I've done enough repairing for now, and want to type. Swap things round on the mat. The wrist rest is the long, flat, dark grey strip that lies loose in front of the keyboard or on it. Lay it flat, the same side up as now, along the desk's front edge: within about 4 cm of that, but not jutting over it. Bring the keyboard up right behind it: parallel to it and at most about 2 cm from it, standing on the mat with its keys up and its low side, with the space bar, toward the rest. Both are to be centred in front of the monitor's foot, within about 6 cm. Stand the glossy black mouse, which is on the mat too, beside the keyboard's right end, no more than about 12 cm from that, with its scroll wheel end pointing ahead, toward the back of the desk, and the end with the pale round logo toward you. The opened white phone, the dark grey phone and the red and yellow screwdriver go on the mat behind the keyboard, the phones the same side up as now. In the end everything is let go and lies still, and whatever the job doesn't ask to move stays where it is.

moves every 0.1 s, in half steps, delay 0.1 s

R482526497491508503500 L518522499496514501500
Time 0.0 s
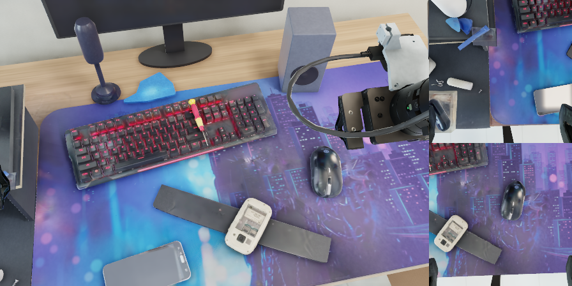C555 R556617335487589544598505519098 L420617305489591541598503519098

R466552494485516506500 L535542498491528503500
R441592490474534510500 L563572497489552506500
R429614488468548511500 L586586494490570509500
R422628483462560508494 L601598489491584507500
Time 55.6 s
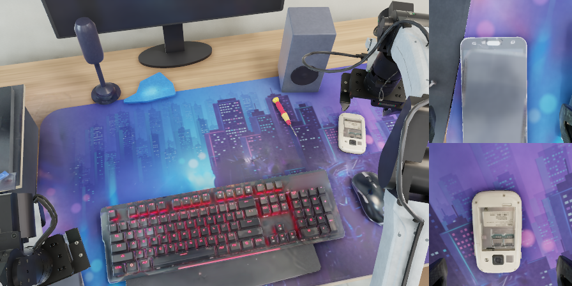C555 R582674386499599514598504483084 L428675301482593533592503540099

R495532495491502503500 L499502496
R495522495494502501500
R497510495
R498502498
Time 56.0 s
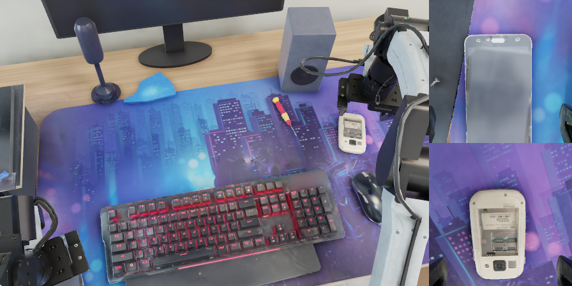C555 R581678386498599511598504481084 L428675301481593532591505540099

hold
hold
R499528494 L502526498
R496556489498498500500 L503552496
R495568483 L503564492496502497500
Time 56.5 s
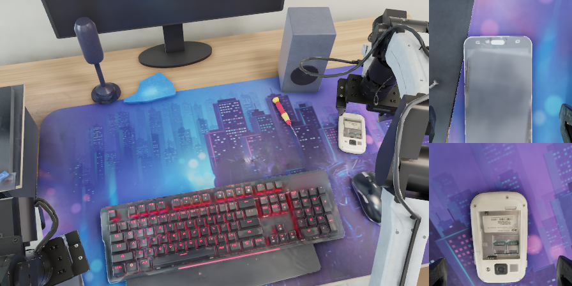C555 R581681386498599512598504481084 L428677301480592534591504540099

R493554483 L504564489494502497500
R495536493 L503550494494502497500
R497528495 L503540494494502497500
R498524498 L502536498
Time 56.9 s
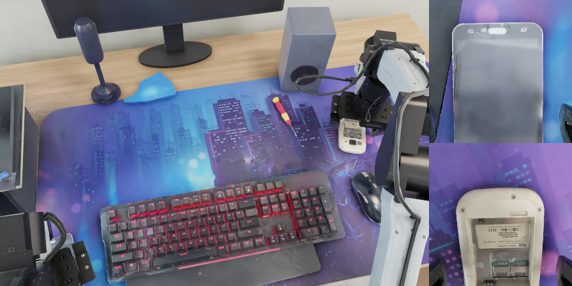C555 R580690385498599510598504482084 L428686300480592534591505540099

R499530496 L502534498
R499524496 L503526496
R499518494 L503516496
R499516494 L505510497
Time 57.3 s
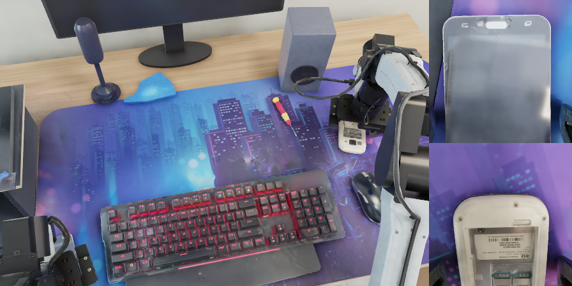C555 R580692385498599511598504482084 L428690301481592534592505540099

R499516494 L505510497
R499516494 L505510497
R499516494 L503510496
R497516491 L503510494
R497516491 L503510494
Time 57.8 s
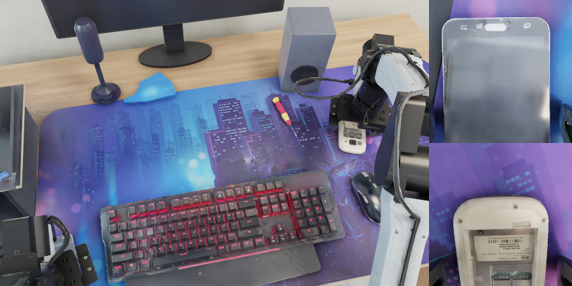C555 R580692386499599512598504482084 L428690301481592534592504540099

R497516491 L503510494
R497516491 L503510494
R499516492 L503508494
R499516492 L503510492
R497516491 L503508492
R497506491 L503502492
R499496492 L503494492
R499496492498498502494 L503494494496500497494
R499496492498498502494 L502494498498500498494
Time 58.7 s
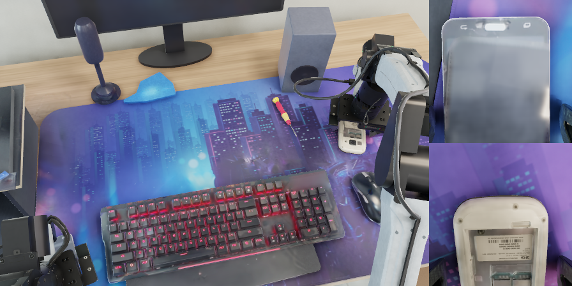C555 R580692386499599512598504482083 L428690301481592534592504540097

R499496492498498502488 L502494500500500498488
R497496491498498502488 L502496500500500500488
R499498492498498502488 L500496500500500500488
R499496492498498502488 L500496500500500498488
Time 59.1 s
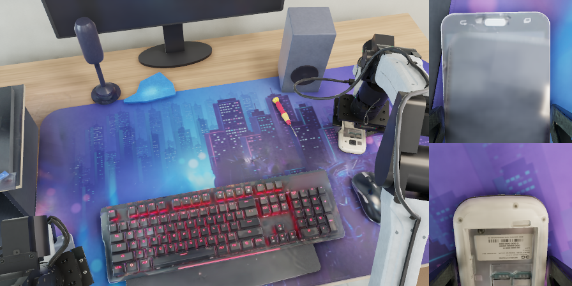C555 R580692385499599512598504482067 L428690300481593533592504539081

R499496494498498502488 L502496500500500498488
R499496496498500500488 L500496502500500500488
R503470509504500499494 L496470513506500501494
R505442521508500499494 L493442527510500502494
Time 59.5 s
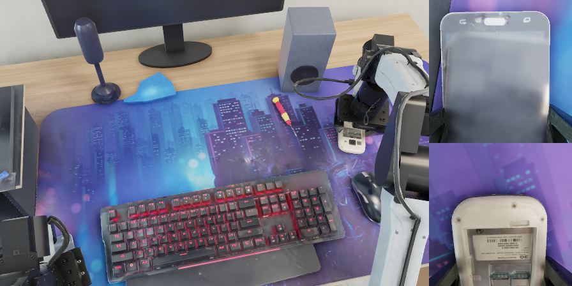C555 R580692385498599512598504482062 L428690300482593532592505539077

R471406515508494499494 L493392531512500502494
R441374524515488496504 L493346541518500503504
R391386518519478497500 L510346585524506504500
R356398514523472498500 L528374620522510504500
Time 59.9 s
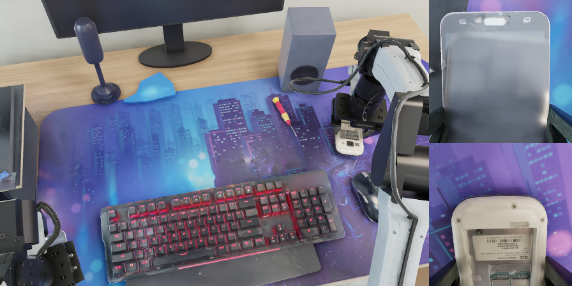C555 R574687381497600503599504486062 L428676300482594529592505539077

R340416499521470497500 L552430645512514502500
R340438489516472499500 L563470651504512501500
R345458483512474500500 L566488657504510503500
R348466484512476502500 L565486663508510503500
